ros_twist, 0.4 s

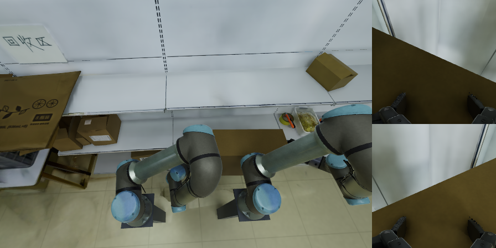R 313 -558 800, 64 65 -41, -55 1 -84, 88. L 323 -128 799, 59 -70 -39, 54 -1 84, 88. Camera -87 43 1757, 53 -2 -85, -5 -100 -1

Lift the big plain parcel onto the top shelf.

right_twist: {linear: {x: 0.006, y: 0.006, z: 0.059}, angular: {x: 0.00, y: 0.00, z: 0.04}}
right_gripper: {position: 0.088}
left_twist: {linear: {x: 0.001, y: 0.006, z: 0.058}, angular: {x: 0.02, y: 0.00, z: 0.03}}
left_gripper: {position: 0.088}
